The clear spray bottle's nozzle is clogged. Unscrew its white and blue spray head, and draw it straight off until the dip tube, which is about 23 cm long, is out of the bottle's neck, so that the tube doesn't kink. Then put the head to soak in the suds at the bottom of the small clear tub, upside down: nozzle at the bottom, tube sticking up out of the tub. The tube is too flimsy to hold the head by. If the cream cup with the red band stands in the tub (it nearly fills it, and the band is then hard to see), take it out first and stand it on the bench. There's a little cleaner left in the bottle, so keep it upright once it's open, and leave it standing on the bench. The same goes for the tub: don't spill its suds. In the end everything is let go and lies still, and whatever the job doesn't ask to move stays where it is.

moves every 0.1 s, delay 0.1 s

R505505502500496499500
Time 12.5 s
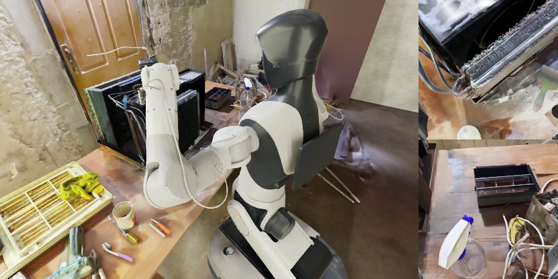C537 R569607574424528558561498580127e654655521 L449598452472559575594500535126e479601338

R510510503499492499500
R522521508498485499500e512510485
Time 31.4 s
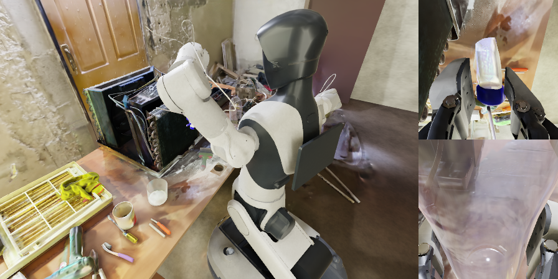C537 R540680541411513544544498590080e667637518 L479627447490599488581501442027e487556376

L464536449488503508490
L464537450489502507490e494511480
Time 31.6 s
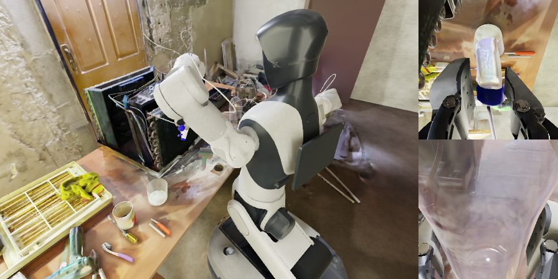C537 R540680541411513544544498590080e667637518 L471634436483597480580502439027e486558373

L464538451491502506490e492514479
L463540453494501502490
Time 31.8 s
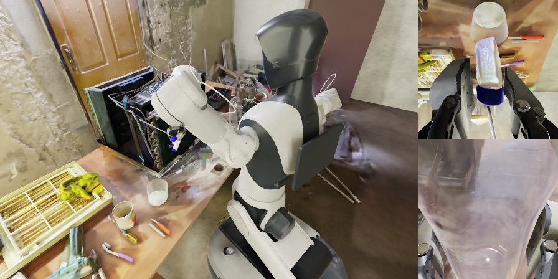C537 R540680541411513544544498590080e667637518 L463642426476594474578502438027e484561368

L463541455496500500490
L467538462
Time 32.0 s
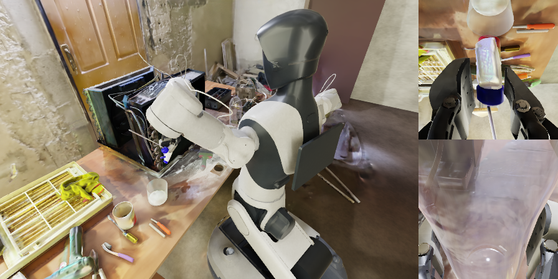C537 R540680541411513544544498590080e667637518 L454650417475592471578501437027e480567362

L473534468e497519478
L481523478e505504489
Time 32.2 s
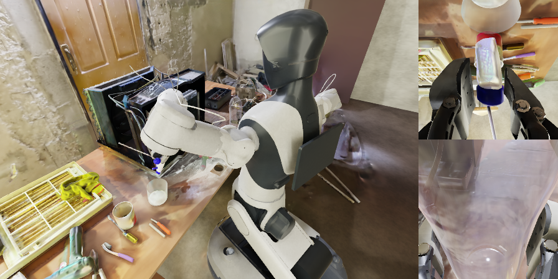C537 R540680541411513544544498590080e667637518 L448657411475593471577501436027e479572357

L487515483
L493507492
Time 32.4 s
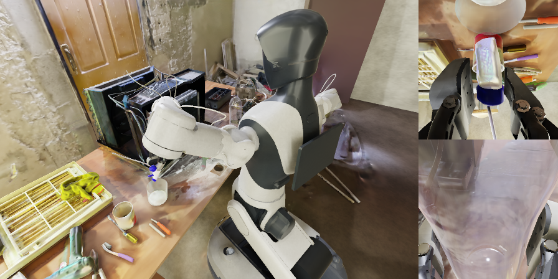C537 R540680541411513544544498590080e667637518 L446660407476592470578500437027e479573355

L499503498e502497501
Le502495503
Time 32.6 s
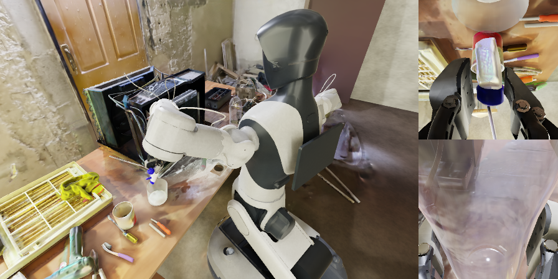C537 R540680541411513544544498590080e667637518 L445660407477593471578500438027e480573355

hold
hold
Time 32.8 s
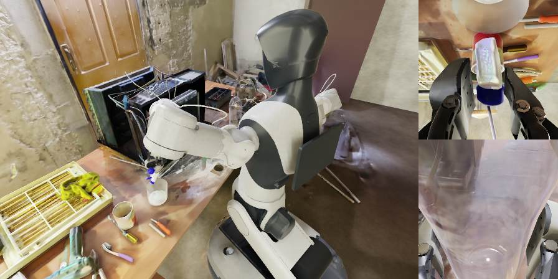C537 R540680541411513544544498590080e667637518 L445660406477593471578500438027e480572355

hold
R500500500500500500540 L500506500
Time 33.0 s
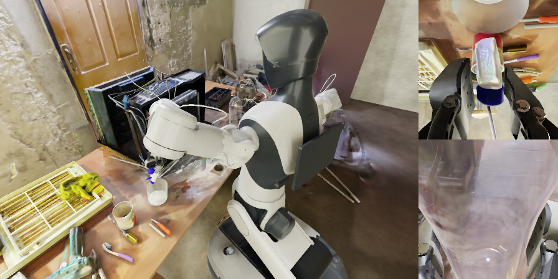C537 R540680541411513544544498590080e667637518 L445660406476593471578500438027e480572355

R500500500500500500540 L501513499499500500490
R500500500500500500540 L504522498e494496512
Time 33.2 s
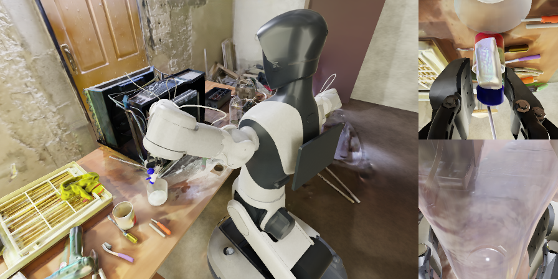C537 R540680542411513544544498590105e667637518 L445662406476592470578500438027e479572356

R500500500500500500521 L505528498498501499490e494494516
R500500500500500500507 L504530495497501500490
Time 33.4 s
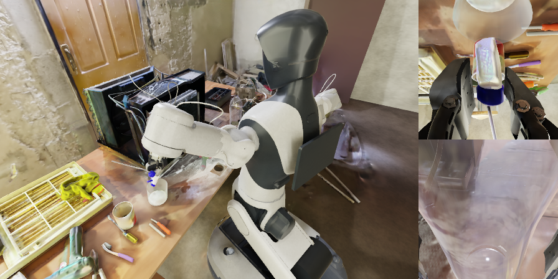C537 R540680542411513544544498590125e667637518 L445668406476592470578500437027e477573358

L504531497
R504499498500498501500 L504527499e488505512
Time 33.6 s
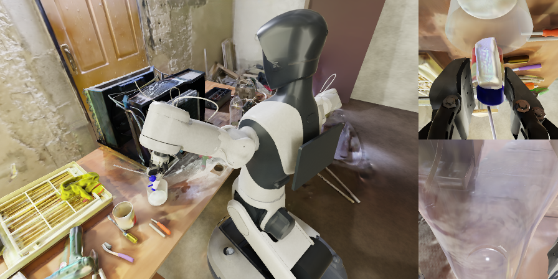C537 R540680542411513544544498590126e668637518 L446674405475592469577500437027e475574360

R509498495500497501500 L503523500e491501514
R519496493501494500500 L501516499
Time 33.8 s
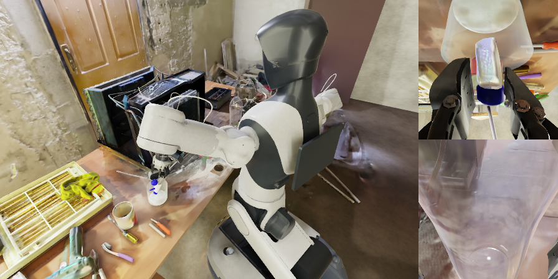C537 R542680541410512542542498591126e670635516 L446678405475592469577499437027e472575362

R526494488500490500500 L501512500
R535492490500488500500 L501508501
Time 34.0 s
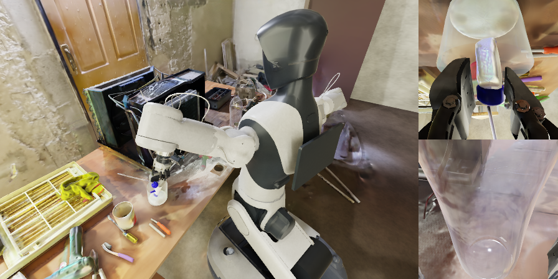C537 R547679538407512534534499594126e674632511 L446681405476592468577499437027e471576363

R539490490501486500500 L500505501
R538489494501488500500 L500502501e500496505
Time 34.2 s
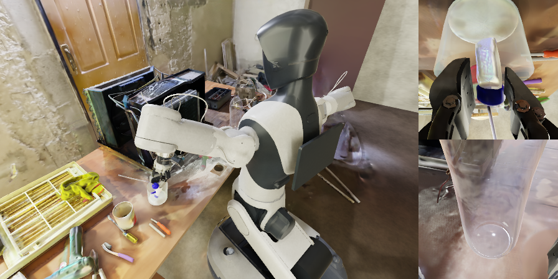C537 R554677535403512523523499597126e680627504 L447682405476592468577498437027e471576364

R534490498501489500500 Le501495505
R523492500501492500500
